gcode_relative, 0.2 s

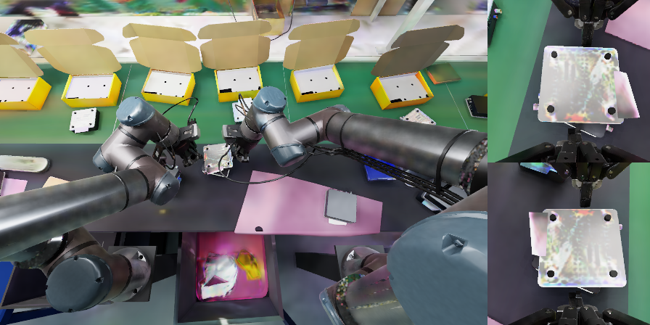R 393 32 61, -5 30 -95, 99 14 -1, 0. L 386 175 62, 4 -31 -95, -99 -14 0, 0. Camera 72 5 750, 39 0 -92, 0 -100 0

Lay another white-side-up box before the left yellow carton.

T1 G91 G1 X-0.1 Y3.3 Z-1.4 A0.0 B0.0 C0.0 S0.0
T2 G91 G1 X0.7 Y-3.2 Z-2.0 A0.0 B0.0 C0.0 S0.0
